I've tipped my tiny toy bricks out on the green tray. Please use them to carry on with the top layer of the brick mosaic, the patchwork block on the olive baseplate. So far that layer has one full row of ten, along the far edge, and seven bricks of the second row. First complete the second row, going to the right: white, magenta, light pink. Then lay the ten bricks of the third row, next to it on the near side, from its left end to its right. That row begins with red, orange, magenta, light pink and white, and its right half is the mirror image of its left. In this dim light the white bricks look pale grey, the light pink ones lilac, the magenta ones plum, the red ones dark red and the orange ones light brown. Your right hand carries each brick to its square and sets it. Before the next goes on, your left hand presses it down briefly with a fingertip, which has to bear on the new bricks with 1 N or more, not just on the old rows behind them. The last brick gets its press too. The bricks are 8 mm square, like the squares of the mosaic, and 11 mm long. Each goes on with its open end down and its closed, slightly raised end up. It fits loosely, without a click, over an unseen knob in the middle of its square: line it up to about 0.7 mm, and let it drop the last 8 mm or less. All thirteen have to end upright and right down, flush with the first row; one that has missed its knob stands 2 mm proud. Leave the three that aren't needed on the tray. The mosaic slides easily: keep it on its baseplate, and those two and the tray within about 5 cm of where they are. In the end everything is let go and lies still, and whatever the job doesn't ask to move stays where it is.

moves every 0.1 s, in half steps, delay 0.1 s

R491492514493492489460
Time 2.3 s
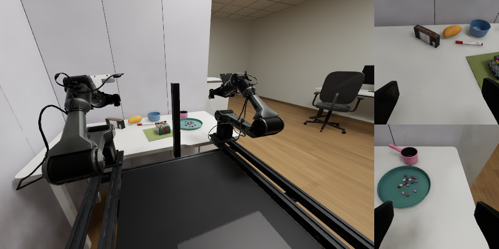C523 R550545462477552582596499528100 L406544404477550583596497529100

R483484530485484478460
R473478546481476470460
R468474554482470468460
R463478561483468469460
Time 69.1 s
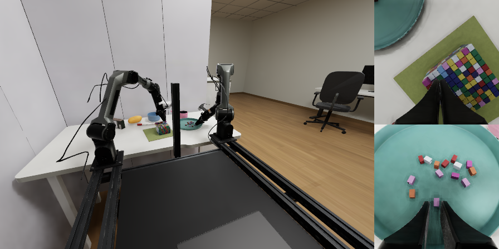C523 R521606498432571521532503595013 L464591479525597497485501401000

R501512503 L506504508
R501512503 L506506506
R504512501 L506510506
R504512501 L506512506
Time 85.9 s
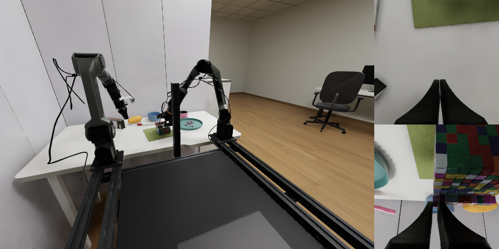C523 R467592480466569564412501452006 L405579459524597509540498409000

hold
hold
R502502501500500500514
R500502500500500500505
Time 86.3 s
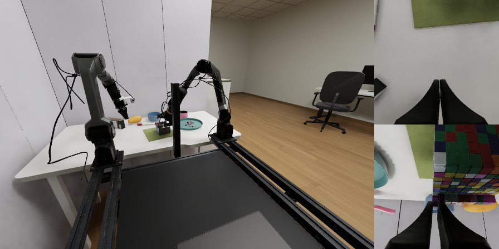C523 R467592480466569564412501452009 L405579459524597509540498409000

hold
hold
hold
hold
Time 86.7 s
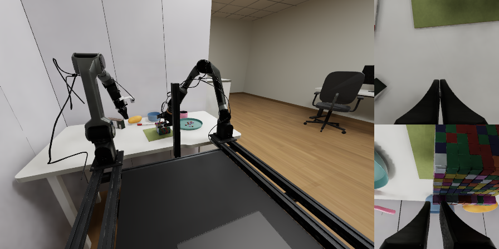C523 R467592480466569564412501452011 L405579459524597509540498409000

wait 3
R502488494
R504476489
R507462486
R509448482
R522456493493512502500
R533466508485526501500
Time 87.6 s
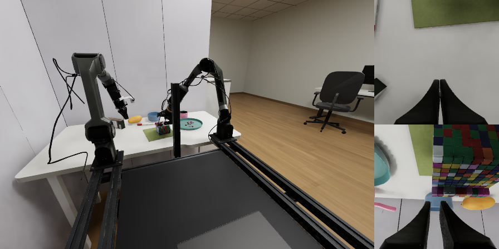C523 R468588478466570563412500453011 L405579459524597509540498409000

R544478520480534502500
R552486527478538501500
R557492531478540501500
R560496530477540500500
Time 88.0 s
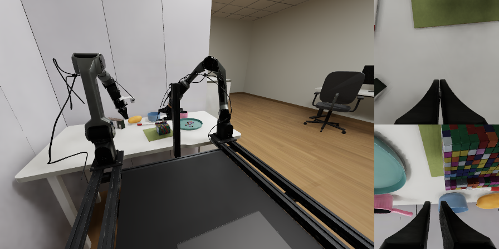C523 R472586479474576560406495466011 L405579459524597509540498409000

R558500529477540500500
R558502529477538500500
R556504528477538500500
R554506528477538500500
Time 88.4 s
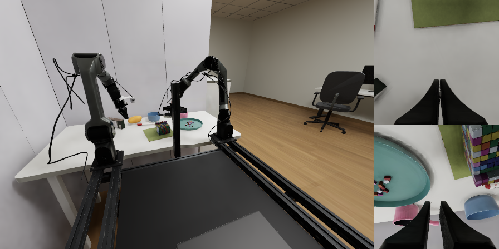C523 R482587485489584552401492491011 L405579459524597509540498409000

R553510525476538502500
R549512524474538501500
R544514520476534502500 L527500514500510500500
R537516515478530501500 L554500528502520501500
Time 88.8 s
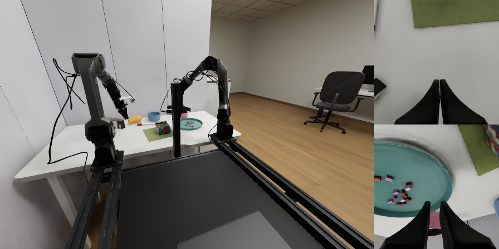C523 R490589489498591542401491514011 L406579459524597509540498408000

R533518509481526500500 L568500537502524501500
R531520509481524500500 L575502539502526501500
R529522508478524501500 L578504543502526501500
R527522507480522502500 L575504539502526501500
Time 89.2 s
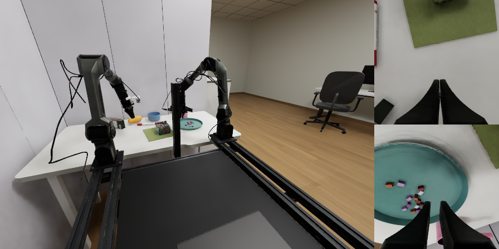C523 R495592492502594533405492530011 L416579464525597507528500404000

R523524506478524501500 L578504538502524501500
R524526504478524501500 L578506538502524501500
R520524503480522503500 L577506536502522501500
R519526500478522503500 L577508536503520499500
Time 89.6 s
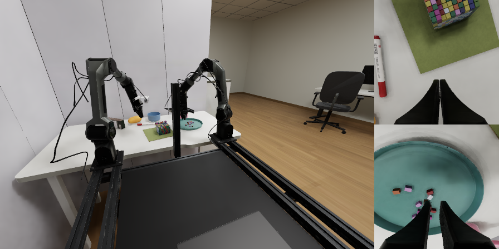C523 R499596494505597523410494543011 L428581470525597504514501401000

R516528502477522505500 L581508535504520499500
R513528500477522505500 L578508532504520499500
R510532497477520505500 L582510531503518499500
R508532496477520505500 L580512531502518501500
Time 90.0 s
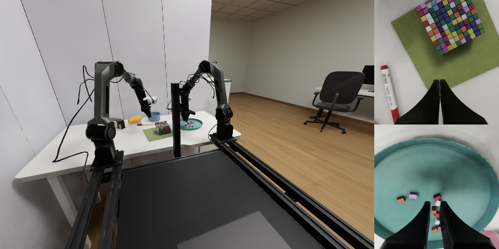C523 R501600496504599511416497555011 L441582476526597503502503400000

R506530494477518505500 L577514527502516501500
R505520493483514505500 L555510517500512500500
R501510492490526503500 L545510510500508500500
R498502493493536502500 L540510508500508500500
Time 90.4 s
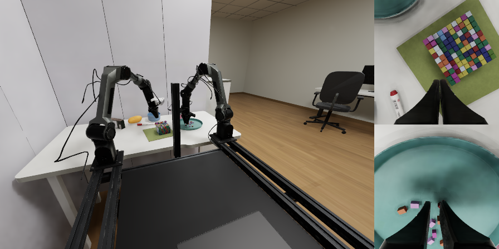C523 R502605496503600502422501562011 L451585479526597502494504400000

R500500494496542501500 L540512508500508500500
R500500494496540501500 L538510507500506500500
R500500494496534499500 L532508505500506500500
R500500494496530499500 L526506505
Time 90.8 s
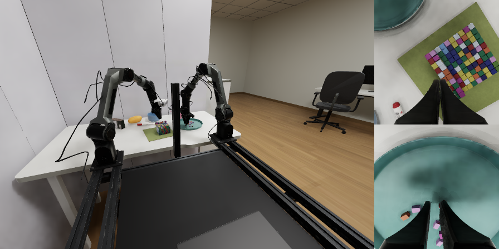C523 R502605496502600501436501577011 L457587480526597500489503401000

R500498494496526499500 L524504504
R501498492498524499500 L524504504500504500500
R501498492497522501500 L524504504
R502498494497520501500 L522504504
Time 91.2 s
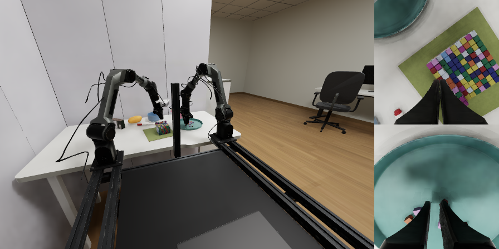C523 R502605496502600500446501584011 L459588481526597500488503401000

R503500492497560501500 L516502503
R501498492497602501500 L512500502
R501498492497632501500 L508500501
R501498492497642501500 L508500501
